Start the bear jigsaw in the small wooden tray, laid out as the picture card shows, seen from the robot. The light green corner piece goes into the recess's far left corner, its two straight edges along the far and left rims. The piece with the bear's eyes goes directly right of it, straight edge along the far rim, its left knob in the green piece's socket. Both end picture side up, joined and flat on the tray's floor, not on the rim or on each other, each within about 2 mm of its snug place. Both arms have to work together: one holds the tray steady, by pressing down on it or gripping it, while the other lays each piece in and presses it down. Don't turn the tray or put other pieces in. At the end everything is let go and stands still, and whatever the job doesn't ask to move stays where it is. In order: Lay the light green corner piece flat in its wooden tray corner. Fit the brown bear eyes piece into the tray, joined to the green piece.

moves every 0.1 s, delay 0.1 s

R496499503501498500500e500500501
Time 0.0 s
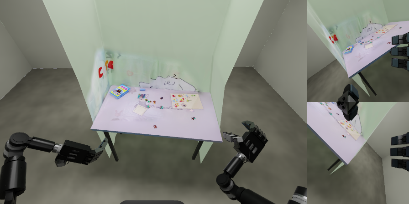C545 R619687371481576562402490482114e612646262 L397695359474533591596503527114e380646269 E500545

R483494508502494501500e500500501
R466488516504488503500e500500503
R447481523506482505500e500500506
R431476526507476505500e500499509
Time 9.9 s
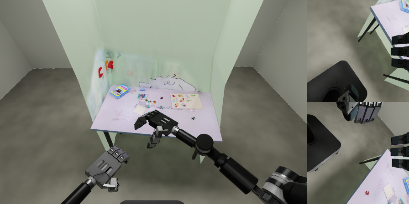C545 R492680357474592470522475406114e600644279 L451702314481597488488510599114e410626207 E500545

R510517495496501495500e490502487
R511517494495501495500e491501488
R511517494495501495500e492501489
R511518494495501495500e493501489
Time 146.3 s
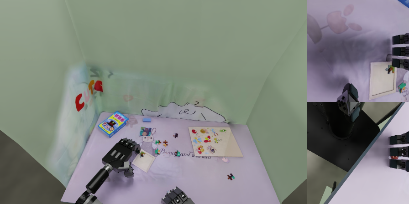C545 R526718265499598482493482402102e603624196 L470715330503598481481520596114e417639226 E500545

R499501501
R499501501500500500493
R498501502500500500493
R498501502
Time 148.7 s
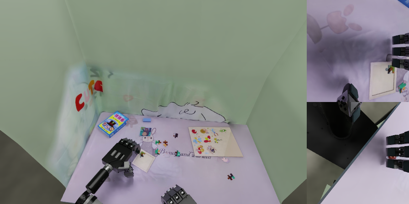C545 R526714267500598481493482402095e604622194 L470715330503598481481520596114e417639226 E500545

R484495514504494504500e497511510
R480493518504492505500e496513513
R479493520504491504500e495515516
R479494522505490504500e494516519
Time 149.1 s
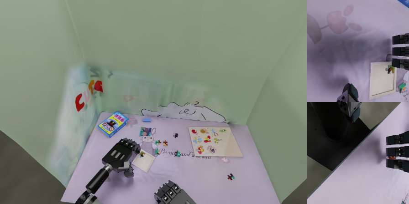C545 R517711273494599485504485401095e602626199 L470715330503598481481520596114e417639226 E500545

R479495523504488504500e493518522
R482496525503488502500e492518524
R486498526503488500500e492517525
R489500527502488499500e491517527
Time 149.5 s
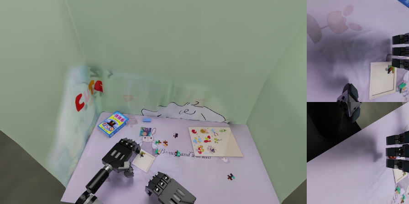C545 R510709281491599487519489402095e600632207 L470715330503598481481520596114e417639226 E500545

R493503529501489497500e491516528
R498504531500491495500e491515529
R503504533500493494500e492513528
R506505534500494494500e492511528
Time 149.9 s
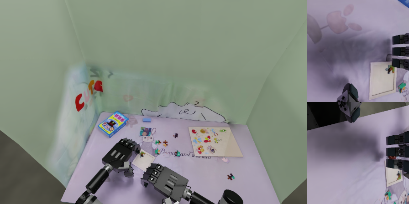C545 R507709293497599485535487407095e596639220 L470715330503598481481520596114e417639226 E500545

R509504534499496493500e492510528
R511503534498497493500e493508525
R512502532498499493500e494507523
R512501529499500494500e495505519
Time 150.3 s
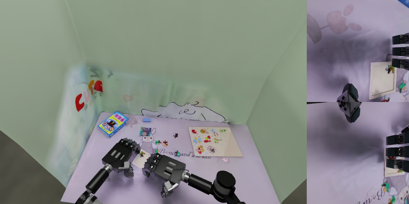C545 R511711307506598482538481409095e593643231 L470715330503598481481520596114e417639226 E500545

R511500524499501495500e496504515
R508500518499501496500e497503511
R505500511e498502507
R502500504e499501502
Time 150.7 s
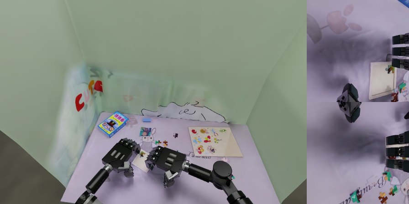C545 R514711316512597480536477410094e591644237 L470715330503598481481520596114e417639226 E500545

hold
hold
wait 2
R495502502 L500503500
R491503504 L500505500
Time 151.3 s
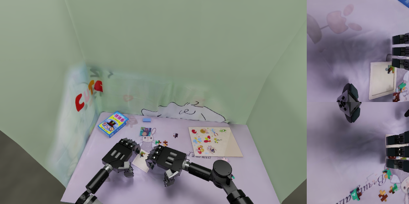C545 R515711317513597480536477409094e591644237 L470715330504598481481520596114e417639226 E500545

R491503506 L500504501
R492502505 L500504501
R493502504 L500503500
R493502503 L500502500
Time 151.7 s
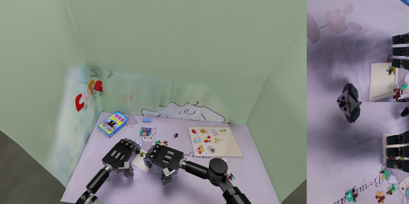C545 R511712319513597480536477409095e589644240 L470716331504598481481520596114e417640227 E500545

R493502503
R494502503 L500501500
R495502503 L500502500
R495502502
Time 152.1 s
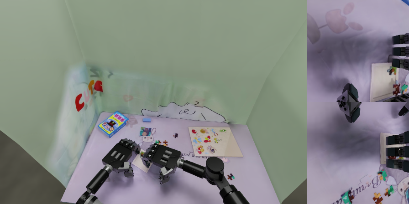C545 R509712320513597480536477409095e587644242 L470717331504598481481520596114e417640227 E500545

R496501502
R497502502 L500501500
R497502502
R497502501 L500502500
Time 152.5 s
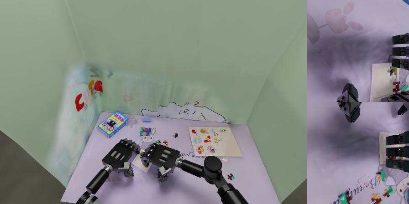C545 R508713321513597481536477409095e586644243 L470717331504598481481519596114e417640227 E500545

R497502501
R498502501
R498502501 L500501500
R498501501
